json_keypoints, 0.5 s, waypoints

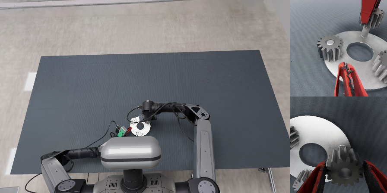R 394 -60 63, 1 0 -100, 16 -99 0, 42. L 353 57 33, 66 -67 -34, -72 -70 0, 0. Camera 74 -44 1205, 40 0 -92, -3 -100 -1
{"right": {"points": [393.5, -59.7, 183.2, 389.3, -29.0, 63.2, 399.1, -90.2, 63.1]}, "left": {"points": [274.1, 137.5, 74.3, 345.6, 49.7, 33.2, 359.9, 63.7, 33.1]}}

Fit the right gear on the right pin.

{"right": {"points": [391.4, -58.7, 174.6, 388.7, -35.7, 54.8, 395.9, -80.4, 54.6]}, "left": {"points": [274.1, 137.5, 74.3, 345.6, 49.8, 33.3, 359.9, 63.7, 33.2]}}
